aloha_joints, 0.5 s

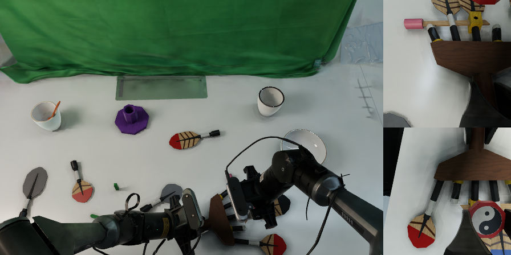R joints 22 93 -53 14 49 -91, 236 -133 74, -7 24 -97, 97 25 -1, 41. L joints -46 103 -34 55 -27 -29, 207 -23 20, 18 -69 -70, -97 -25 0, 22. Camera 12 15 824, 51 -2 -86, -1 -100 2
[-0.808, 1.798, -0.600, 0.956, -0.473, -0.503, 0.22, 0.386, 1.621, -0.932, 0.243, 0.853, -1.583, 0.42]

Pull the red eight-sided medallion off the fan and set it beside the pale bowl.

[-0.797, 1.678, -0.623, 1.231, -0.394, -0.809, 0.00, 0.201, 1.312, -0.900, -0.091, 0.827, -1.535, 0.00]
